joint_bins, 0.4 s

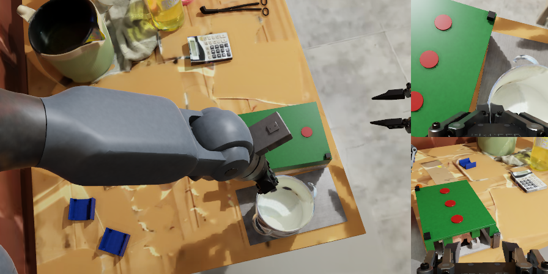R joints -117 -30 51 75 85 25 -67, 493 -288 133, 14 84 -53, 99 -17 0, 51. L joints 111 79 -75 -113 -134 27 -5, 364 -84 74, 7 -34 -94, -90 -43 9, 3. Camera 158 -8 868, 35 8 -93, 3 -100 -7

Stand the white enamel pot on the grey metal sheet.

128 128 128 128 128 128 128 128 128 128 128 128 128 129 128 46
